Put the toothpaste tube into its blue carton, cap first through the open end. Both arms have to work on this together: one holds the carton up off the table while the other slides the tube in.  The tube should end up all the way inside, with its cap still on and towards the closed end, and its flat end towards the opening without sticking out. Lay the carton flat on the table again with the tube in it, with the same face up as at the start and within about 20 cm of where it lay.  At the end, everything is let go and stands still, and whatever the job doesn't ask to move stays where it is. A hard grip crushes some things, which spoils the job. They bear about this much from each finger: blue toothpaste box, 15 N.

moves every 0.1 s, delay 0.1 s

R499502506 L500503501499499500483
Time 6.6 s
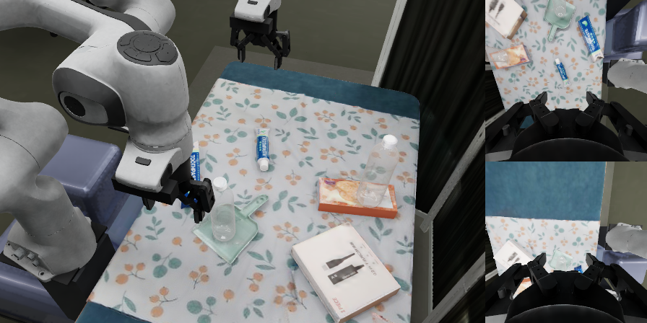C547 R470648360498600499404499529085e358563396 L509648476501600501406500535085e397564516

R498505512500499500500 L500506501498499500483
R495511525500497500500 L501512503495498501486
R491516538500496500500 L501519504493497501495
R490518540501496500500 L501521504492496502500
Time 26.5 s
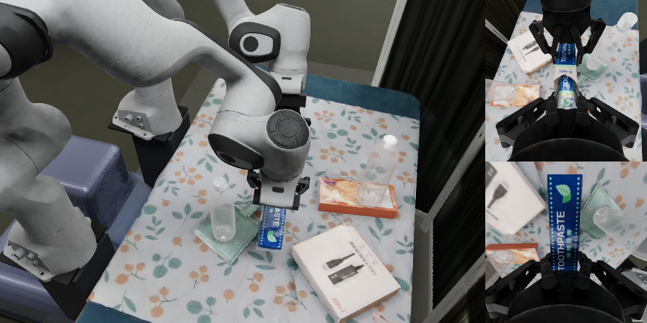C547 R519688406501593536401496513051e422561382 L522680430496590457400500510033e440556500

hold
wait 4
L498499501
L498499500500500500532
L498499500500500500532
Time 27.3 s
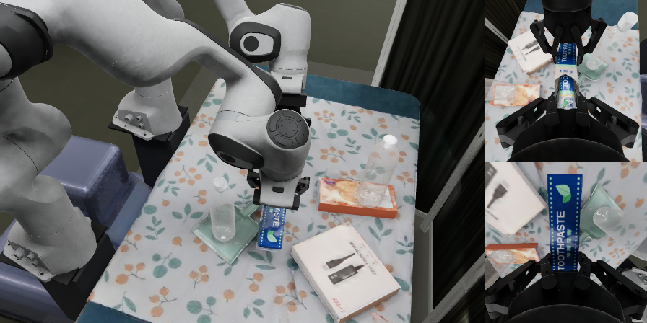C547 R519688406501593536401496513051e422561382 L522680430496590457400500510033e440556500

L498499500500500500532
L498499500500500500525
L498499500500500500516
L498499500500500500508
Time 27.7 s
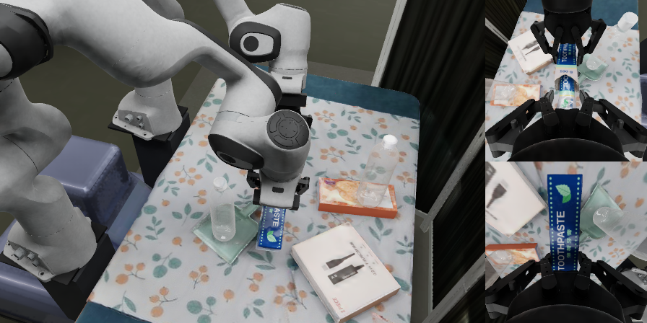C547 R519689407501593536401496513051e422562382 L522680430496590457400501510065e440556500

L498500501
L498500501
L498500501
hold
hold
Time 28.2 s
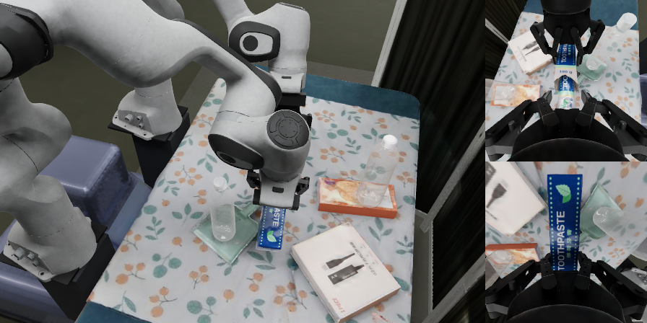C547 R519689407501593536401496513051e422562382 L522679430496590457400501510065e440556501

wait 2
L501501505
L502501510
L504501522500501501500
L506501529
L506500529
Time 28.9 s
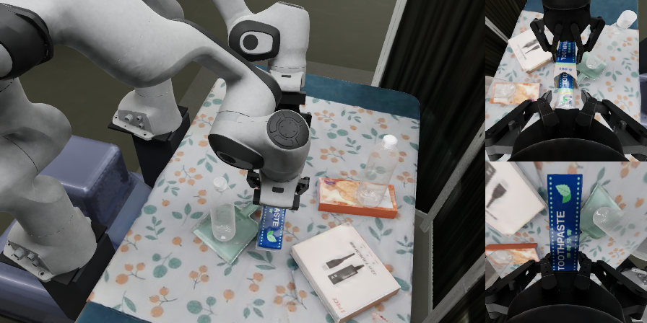C547 R519688407501593536401496513051e422562382 L522680433496590457400500509065e439556502

L505500528500503500500
L503499524500504500500
L502500521501504500500
L502500519501504500500
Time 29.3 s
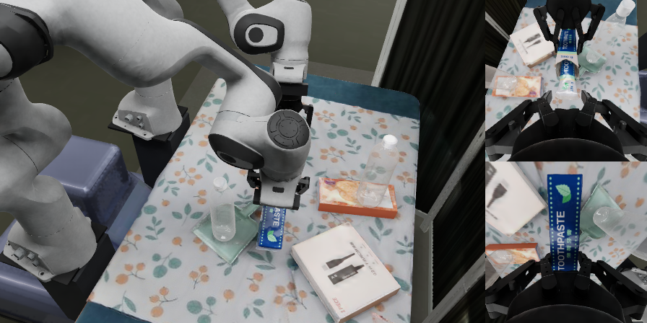C547 R519688407501593536401496513051e422562382 L524680440496590457400500510065e439556504

L501500516501503500500
L501500513
L501500513
L501500513500503500500
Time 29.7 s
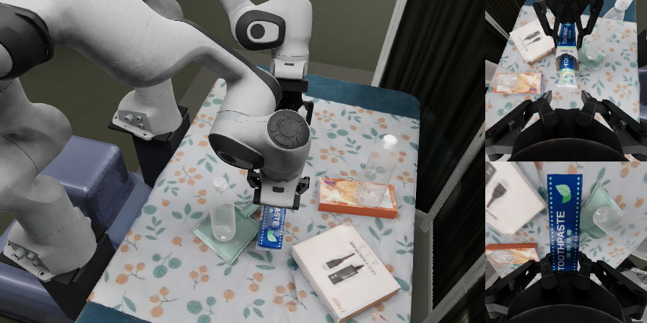C547 R519688407501593536401496513051e422562382 L524680443496590457401500510065e438556505

L502500514500503500500
L501500513500503501500
L501500510500503501460
L501500508501503500460
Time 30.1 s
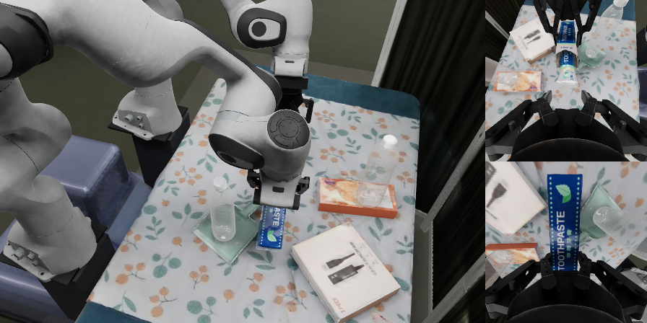C547 R519688407501593536401496513051e422562382 L524680446495590457401500511062e438556505

L501500506501502500460
L500499505501502500463
L500499505501502500472
L500500505501502500481
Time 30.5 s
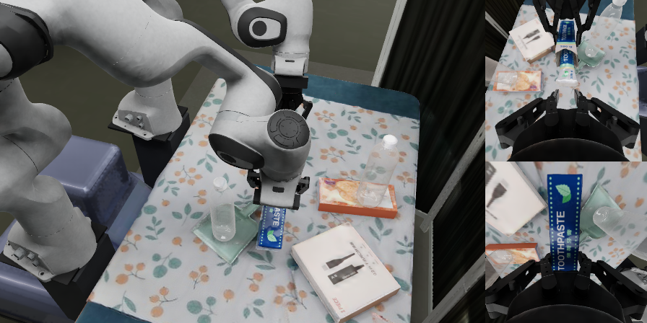C547 R519688407501593536401496513051e422562382 L525680446495590457401500512030e438556505

L501500504500501501490
L501500503
hold
hold
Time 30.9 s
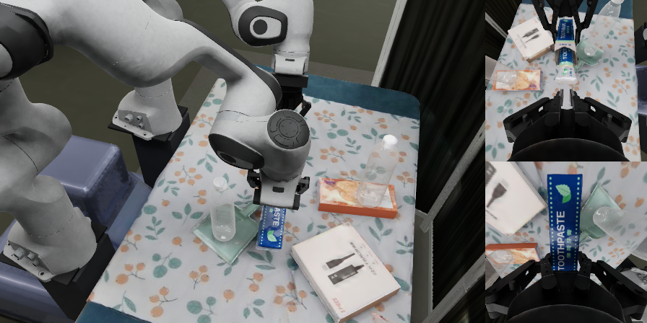C547 R519688407501593536401496513051e422562382 L524680448494590457401500513015e438556506

L501499498
L501499498
L501499498
L501499498
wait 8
L500502497
L500504494
L499505490
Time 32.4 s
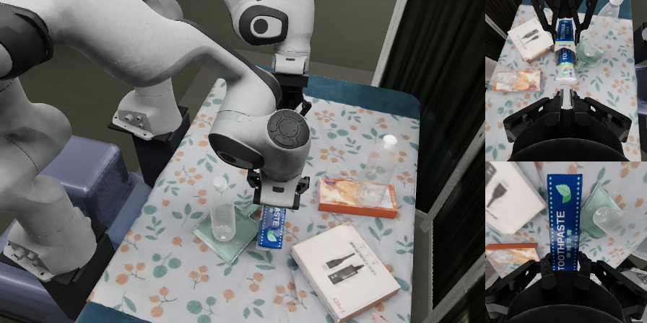C547 R519688407501593536401496513051e422562382 L524680447494590457401500514015e438556506

L499507487
L500509485
L501510483
L503510480500497499500
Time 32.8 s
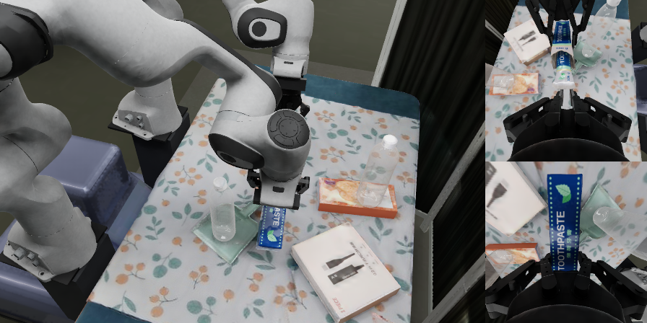C547 R519688407501593536401496513051e422562382 L523681444492590457401499516015e439556505

L503511478500497499500
L503511477500497499500
L503512477500496499500
L503512477500496499500
